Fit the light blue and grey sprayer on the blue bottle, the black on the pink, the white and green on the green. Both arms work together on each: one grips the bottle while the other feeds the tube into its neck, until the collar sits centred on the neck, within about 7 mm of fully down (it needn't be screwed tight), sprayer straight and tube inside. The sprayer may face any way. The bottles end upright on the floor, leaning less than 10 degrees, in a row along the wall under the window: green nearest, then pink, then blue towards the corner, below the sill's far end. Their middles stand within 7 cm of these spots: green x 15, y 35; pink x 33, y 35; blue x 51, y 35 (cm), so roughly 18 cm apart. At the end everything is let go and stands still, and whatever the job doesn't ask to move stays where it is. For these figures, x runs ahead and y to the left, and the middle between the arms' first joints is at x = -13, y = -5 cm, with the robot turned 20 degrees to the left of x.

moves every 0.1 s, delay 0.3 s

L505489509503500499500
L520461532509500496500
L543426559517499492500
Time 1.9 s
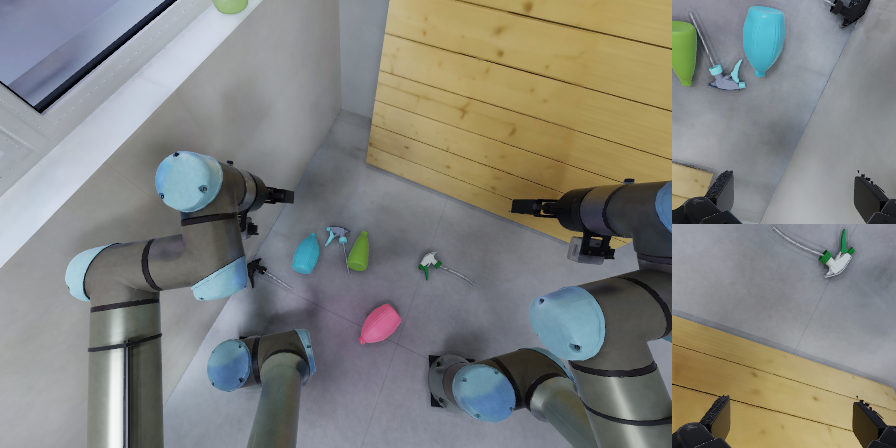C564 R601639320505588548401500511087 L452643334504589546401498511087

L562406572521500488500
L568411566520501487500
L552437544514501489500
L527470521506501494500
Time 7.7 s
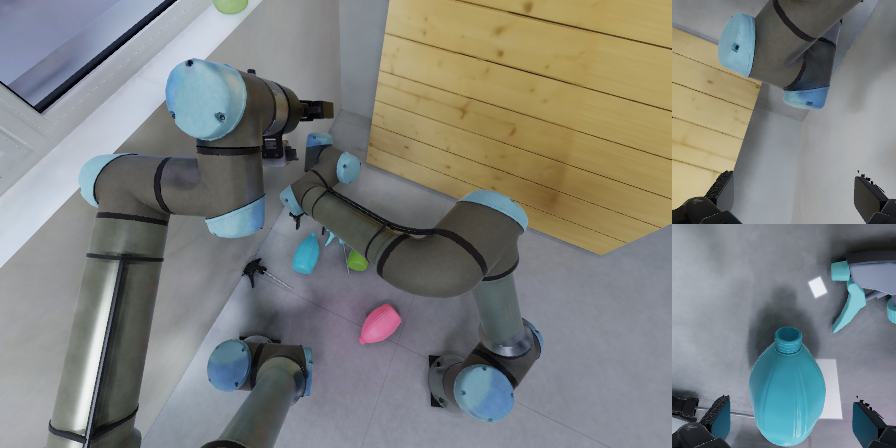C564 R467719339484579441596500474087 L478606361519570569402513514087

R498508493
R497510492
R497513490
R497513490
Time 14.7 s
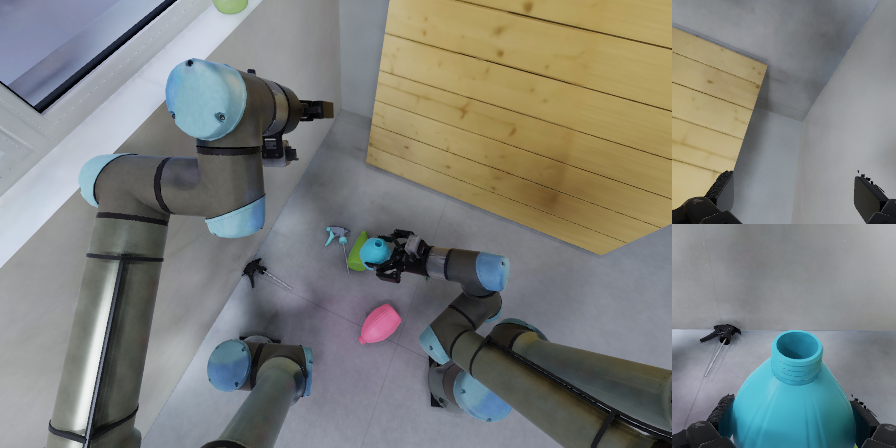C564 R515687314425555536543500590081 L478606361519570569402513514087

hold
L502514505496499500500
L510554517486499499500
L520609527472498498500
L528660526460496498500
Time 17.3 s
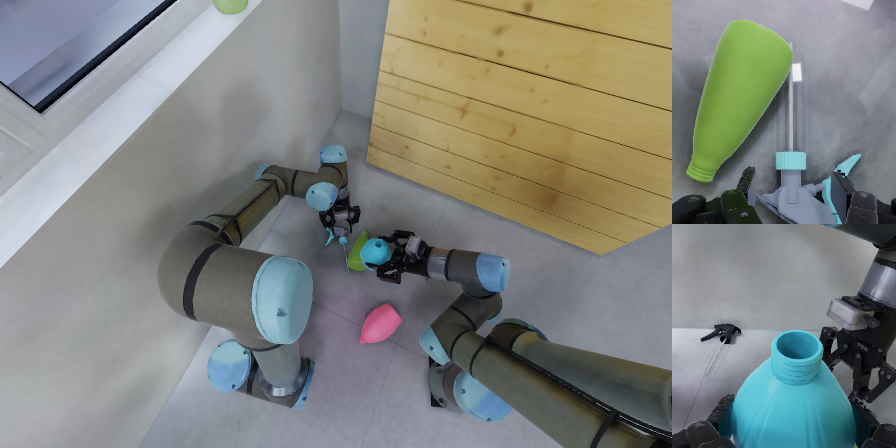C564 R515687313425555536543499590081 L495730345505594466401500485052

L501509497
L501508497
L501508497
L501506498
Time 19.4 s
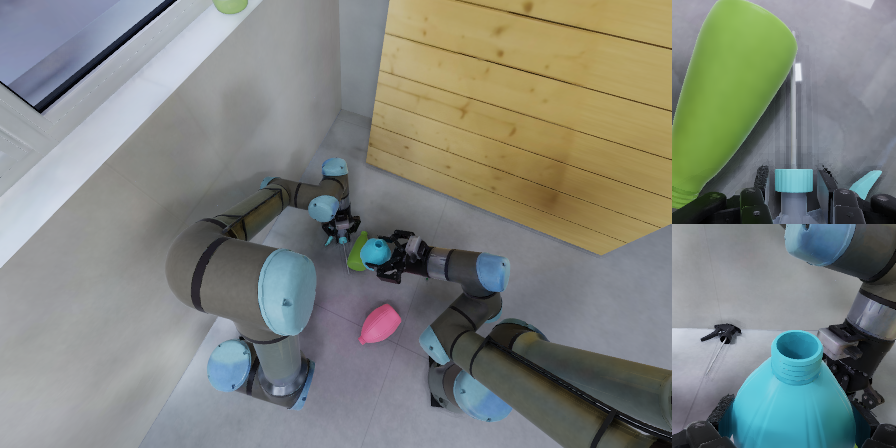C564 R515687313425555536543499590081 L495739342505594466401500485039

L500502499
hold
hold
hold
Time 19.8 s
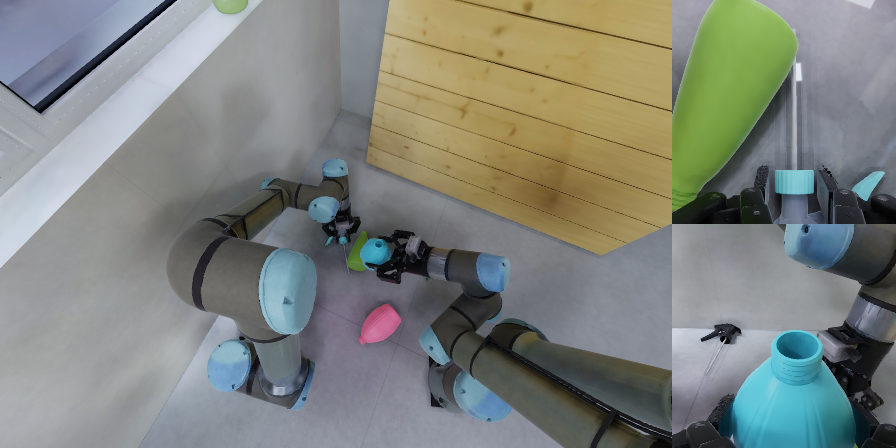C564 R515687313425555536543499590081 L495740342505594466401500485039

L501501500500500500461
L500501500500500500461
L500501500500500500461
L500500500500500500471
L500500500500500500471
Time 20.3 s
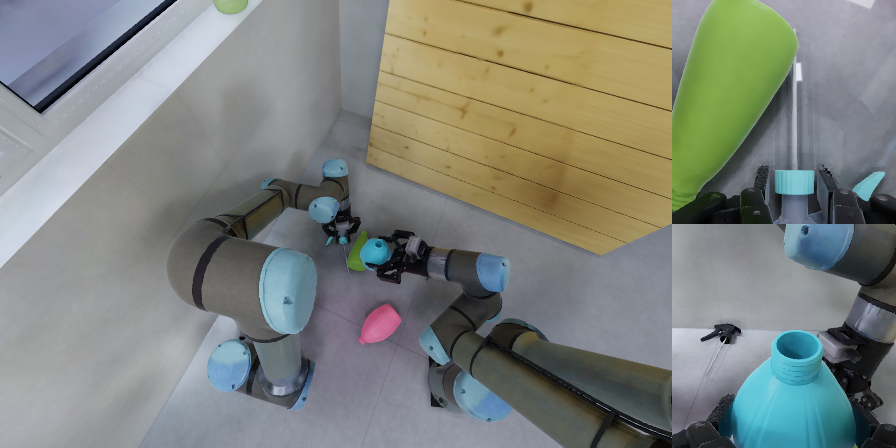C564 R515687313425555536543499590081 L496740342505594466401500485033

L500500500500500500471
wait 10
L499495503502500499490
L496482510507502497490
L490461521515505494490
L484440529522509492490
L478422533529512491490
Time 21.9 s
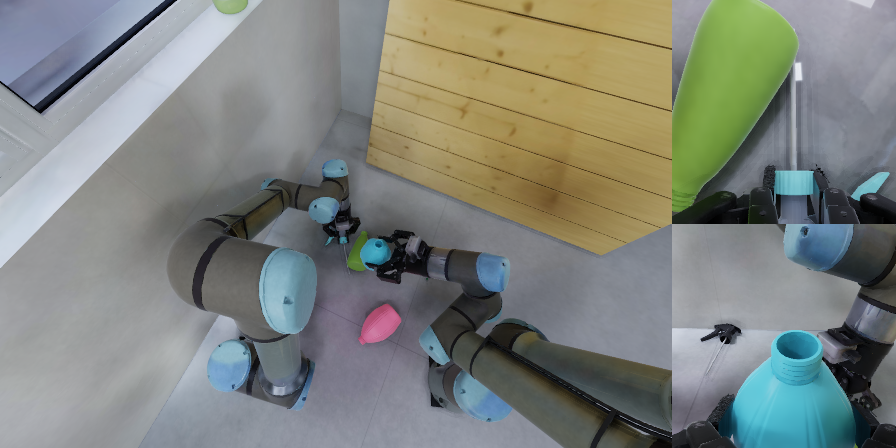C564 R515687313425555536543499590081 L495739342506594467401501485028

L472408532534514493490
L467397527539515496490
L463391518541515499490
L461389507542515503490
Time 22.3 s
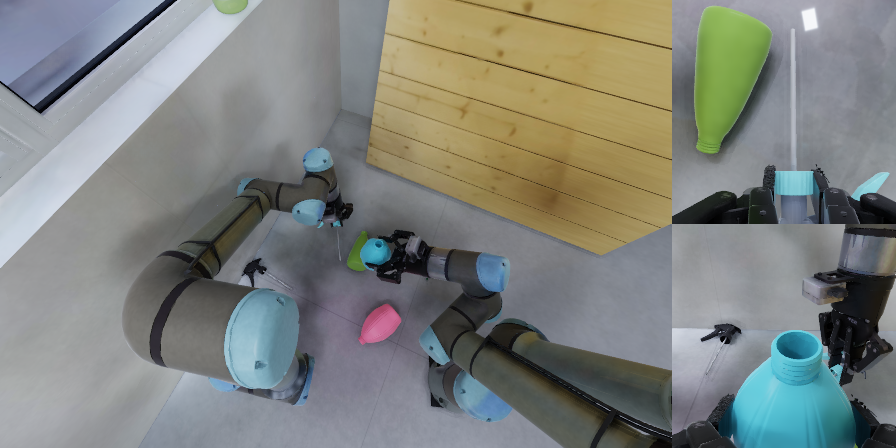C564 R515687313425555536543499590081 L489718352513599494401513499028

L462392497541514507490
L465399488539512510490
L469412481535509512490
L474427478529506512490
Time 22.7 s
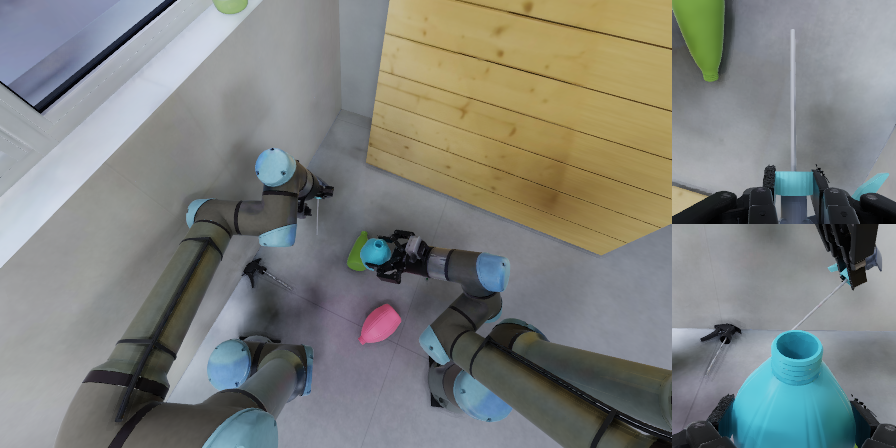C564 R515687313425555536543499590081 L476679358517590541403508524028

L481446479522504510490
L488467486514503507490
L495486493506501503490
L499496498
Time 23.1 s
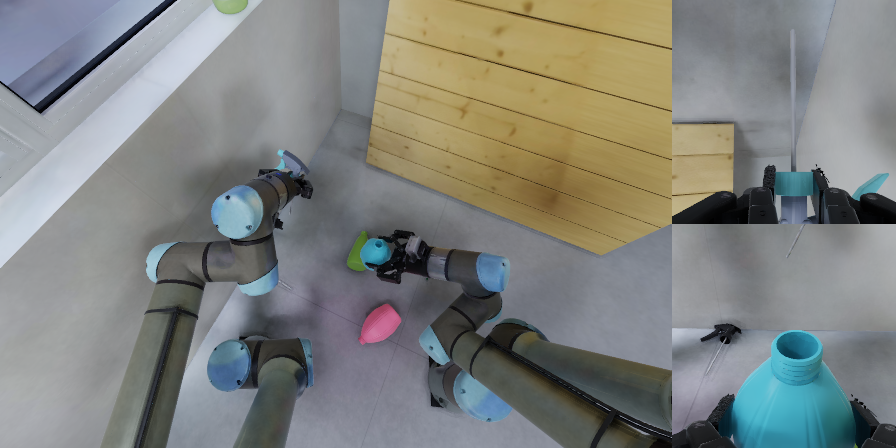C564 R515687313425555536543499590081 L466648352512567573407482532028

hold
hold
hold
L508500498500503500490
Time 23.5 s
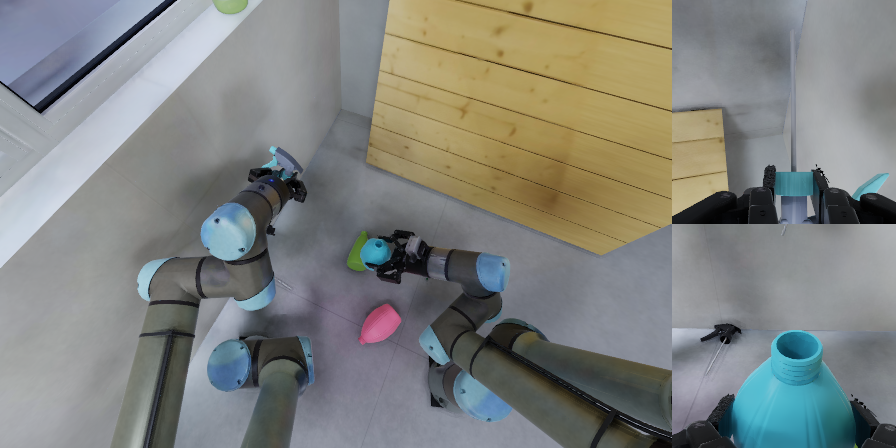C564 R515687313425555536543499590081 L464642349511562578408476532028

L528501492498512498490
L556501481495523496490
L580498468493533494490
L594493453493539491490
L596487442494541489490
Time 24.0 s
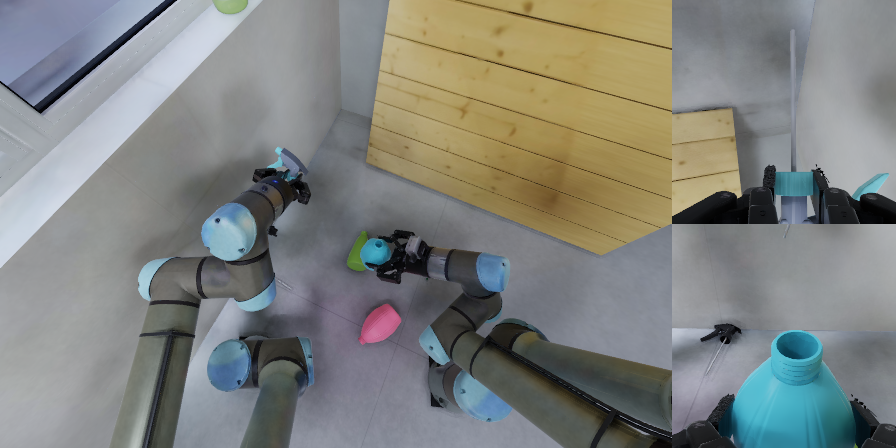C564 R515687313425555536543499590081 L469643348518563576411478540028

L588480435495540487490
L574475436496535487490
L555477445497528488490
L534483463498517492490
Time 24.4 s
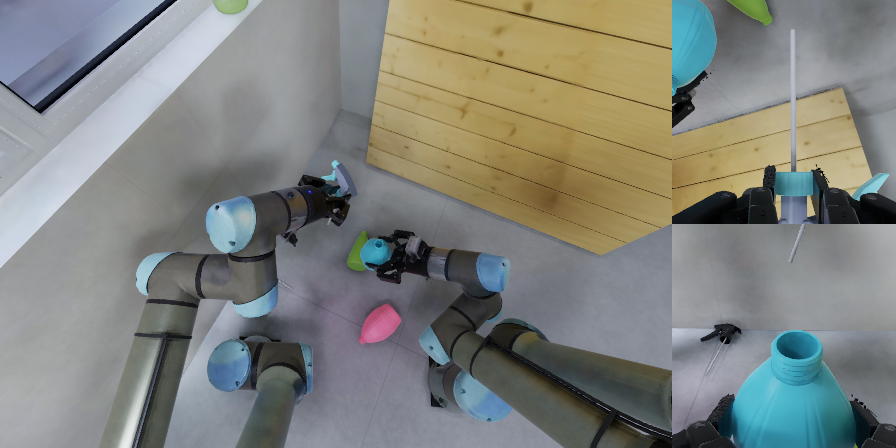C564 R515687313425555536543499590081 L502640330557564552438491578028

L515492483499508496490
L504497496
hold
hold
